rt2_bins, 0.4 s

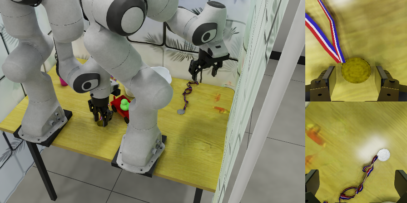R 273 -408 216, 0 1 -100, -65 76 1, 85. L 54 -4 19, -13 4 -99, -34 -94 0, 46. Camera -766 -518 1025, 69 23 -68, 32 -95 1

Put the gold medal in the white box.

0 128 128 128 128 128 128 0 128 128 128 128 128 128 121
